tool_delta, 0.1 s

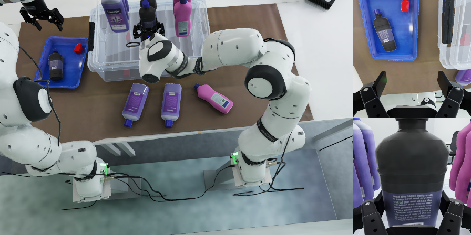R -141 834 792, -8 14 99, 100 0 8, 72. L -551 779 693, -3 100 -6, 100 3 -4, 87. Camera 1110, -1 94 35, 100 1 0

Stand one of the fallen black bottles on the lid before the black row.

R488504506500500499459 L500500500500500500501
